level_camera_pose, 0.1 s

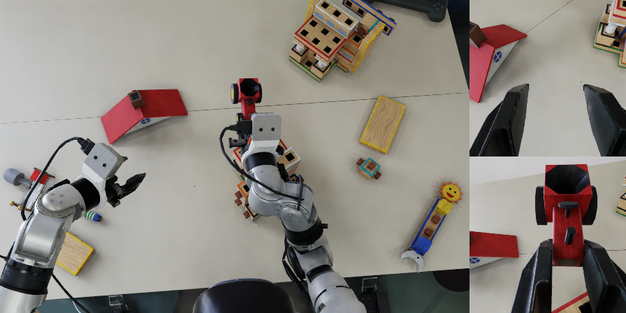R 28 766 328, -16 35 92, 98 16 10, 22. L -189 777 233, 51 63 59, 77 -2 -64, 44. Camera 950, 0 95 31, 100 0 0
R507692332484535592598516510022 L453694308551563559577498436044

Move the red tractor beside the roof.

R494699332481543588598519511009 L453694308551563559577498436045
